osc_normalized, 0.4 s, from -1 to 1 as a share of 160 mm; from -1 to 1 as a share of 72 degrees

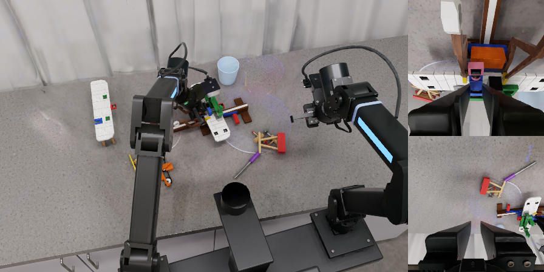R 259 -275 254, 41 -5 -91, 10 100 -1, 16. L 475 -28 87, 4 -50 -86, 99 10 -1, 16. Camera -237 174 1146, 50 -14 -85, -28 -96 0

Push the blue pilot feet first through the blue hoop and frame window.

[0.000, 0.000, 0.000, 0.000, 0.000, 0.000, 0.65, -0.002, 0.001, -0.001, 0.000, 0.000, 0.000, 0.27]
